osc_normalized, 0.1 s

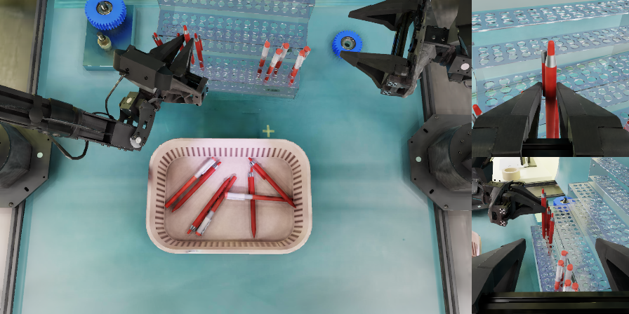R 145 -182 268, 26 96 -12, 96 -27 0, 63. L 188 84 162, 90 -41 -12, -41 -91 1, 11. Camera -161 6 793, 21 -2 -98, 0 -100 2

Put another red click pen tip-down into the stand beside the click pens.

[0.000, 0.000, 0.000, 0.000, 0.000, 0.000, -0.99, 0.000, 0.001, -0.018, 0.009, -0.001, -0.001, 1.00]
